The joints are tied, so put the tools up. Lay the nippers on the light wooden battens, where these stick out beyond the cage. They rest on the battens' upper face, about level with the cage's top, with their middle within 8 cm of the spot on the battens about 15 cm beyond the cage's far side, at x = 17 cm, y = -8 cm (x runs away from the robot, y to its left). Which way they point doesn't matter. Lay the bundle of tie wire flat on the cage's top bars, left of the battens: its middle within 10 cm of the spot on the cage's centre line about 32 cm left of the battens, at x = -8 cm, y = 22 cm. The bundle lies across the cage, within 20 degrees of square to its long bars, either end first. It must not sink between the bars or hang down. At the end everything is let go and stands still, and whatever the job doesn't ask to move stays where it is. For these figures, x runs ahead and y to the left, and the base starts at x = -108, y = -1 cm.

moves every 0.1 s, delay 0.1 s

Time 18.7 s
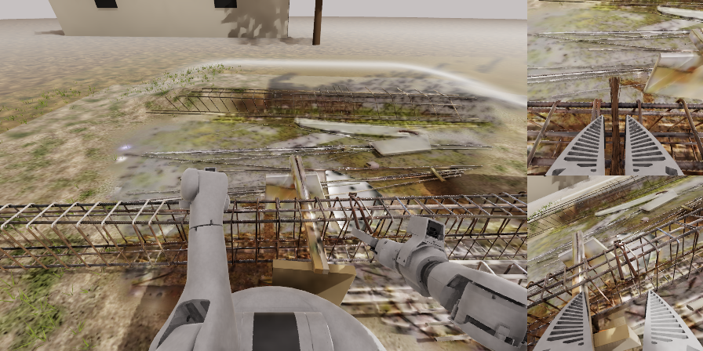C539 R578633348505564577593524474098e561602209 L456650396498576564600499503034e464600267 E500539

R516509561501495487491e543508550 L502470461516500501514e503516424
R519507558501496488487 L500471450515500501522e500511415
R517505555501496489493 L497472445513500501516
R513504547501496491491 L498476449511500501520
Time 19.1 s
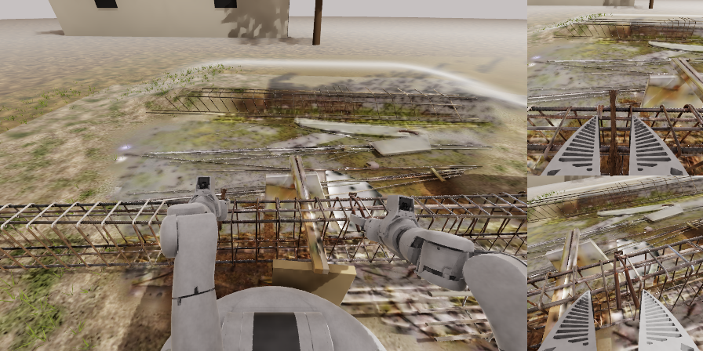C539 R583639369510563577598508480079e575606228 L458635383498559581600499502055e467605240 E500539

R512503539501496492495e523496531 L499479455509499501513
R508500523501498495500e516496517 L500491473505499500507e489494458
R505497510 L499502488e486500484
R501498502 L498504496
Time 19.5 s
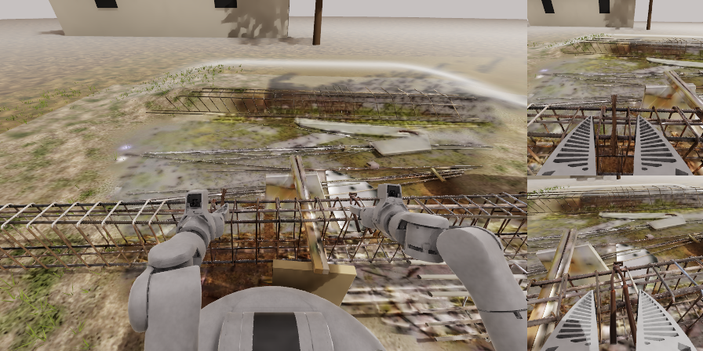C539 R587640381512562578599500485071e581605238 L458627371498550587600499503070e467602217 E500539

L499502498
hold
hold
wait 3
R499506504500500500467
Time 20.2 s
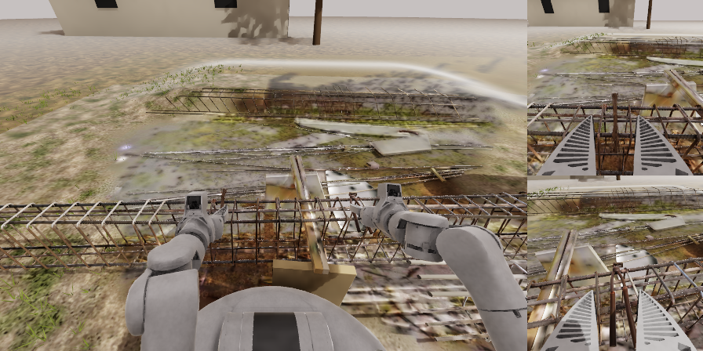C539 R587640382512562578599500484071e582605238 L458628370498550587600500503070e465602217 E500539

R498513509500500500467
R498516513500499500468
R499517515500499500488
R500518515501499500493
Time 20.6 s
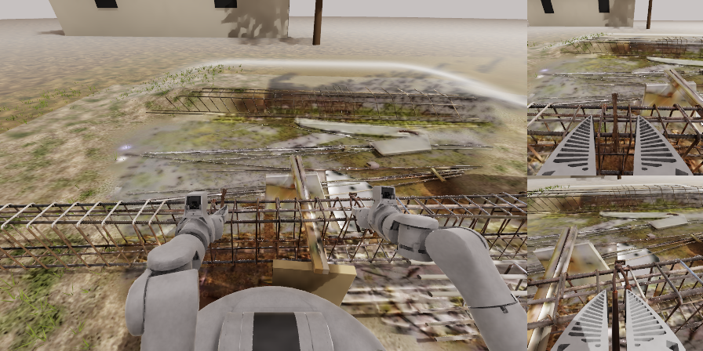C539 R586646385512562578599500485025e582605239 L458628370498550587600500503070e465602217 E500539

R500519516
R501515512
R502509510
R501505507
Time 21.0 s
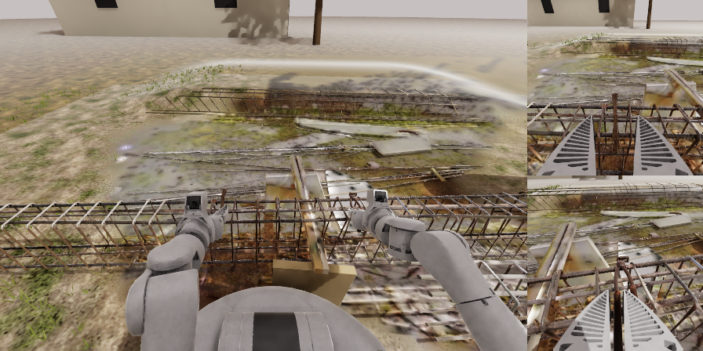C539 R586653389511562578599500486021e582605241 L458628370498550587600500503070e465602217 E500539

R501504506
R500502504500500500479
R500500502500500500479
R500499501500500500489
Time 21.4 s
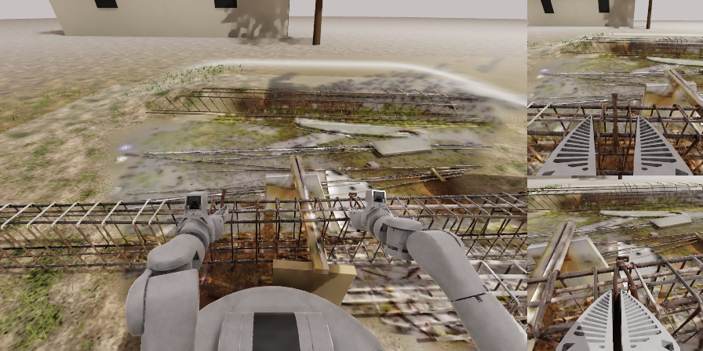C539 R586654391511561578599500486011e582605243 L458628370498550587600500503070e465602217 E500539

R500499501500500500489
R500499501500500500489
R500493501
R500487500
R497476505
R495469509
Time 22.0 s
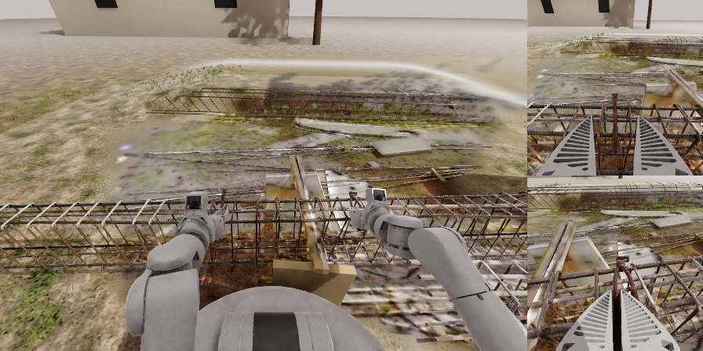C539 R586652391512562578599499486011e582605244 L458628370498550587600500503070e465602217 E500539

R491466514
R489467517
R492478513
R497488507
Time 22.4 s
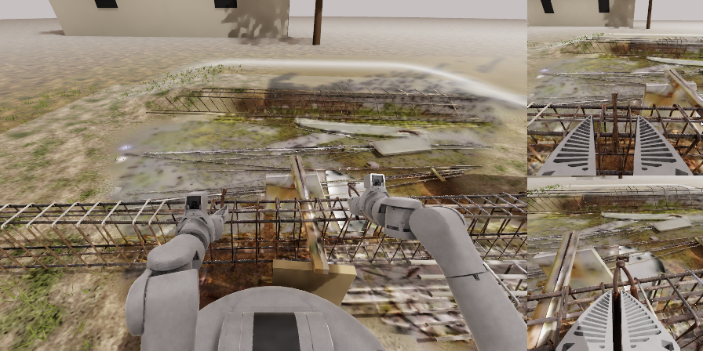C539 R583642395512562578599499486011e579605251 L458628370498550587600500503070e465602217 E500539

R499496501
R500498500
R500498501
R500498501
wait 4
R488501513
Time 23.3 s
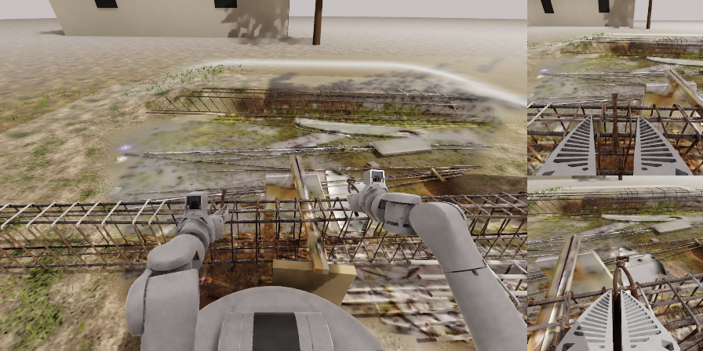C539 R582640396512562578599499486011e578604253 L458628370498550587600500503070e465602217 E500539

R476502526500498500490
R464502541500497500490
R462500550501497500490
R457499554502497500490
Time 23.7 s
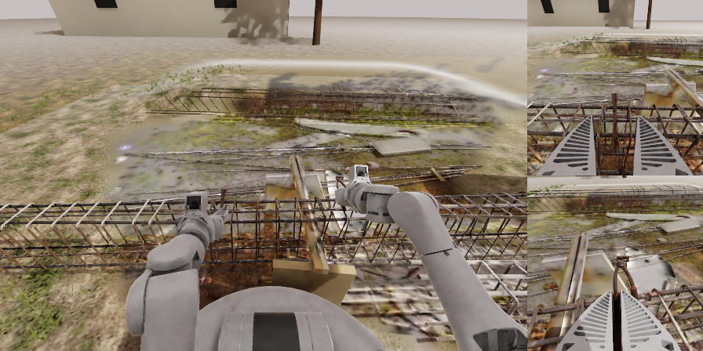C539 R571642407509563577599500489011e574603263 L458628370498550587600500503070e465602217 E500539

R458499555502498500490
R457499555501498500490
R456498555501497500490
R460503550
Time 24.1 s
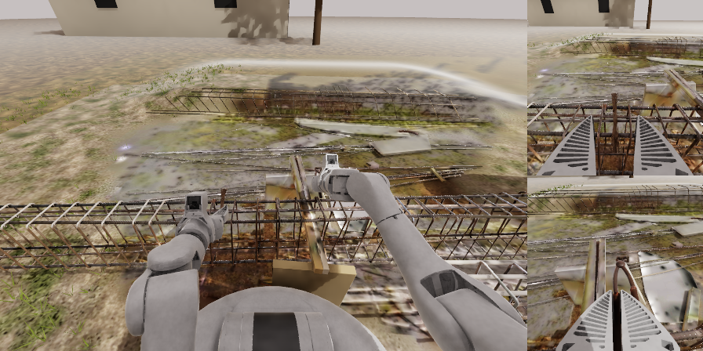C539 R554645427505563578600500493011e564596280 L458628370498550587600500503070e465602217 E500539

R465508545501498499490
R474515534
R481517527
R490516516
